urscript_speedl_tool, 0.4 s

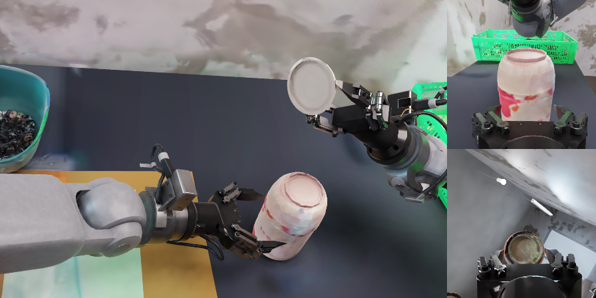R 208 420 468, -83 -54 -15, -55 74 39, 69. L 230 704 447, 89 34 29, 31 0 -95, 87. Camera 780, 16 76 63, 98 -20 0

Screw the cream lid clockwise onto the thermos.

speedl(in_tool([0.000, 0.000, 0.000, 0.00, 0.00, 0.00]), a=5) # right
rq_move(172) # right
speedl(in_tool([0.001, -0.002, 0.017, 0.00, 0.00, 0.00]), a=5) # left
rq_move(0) # left
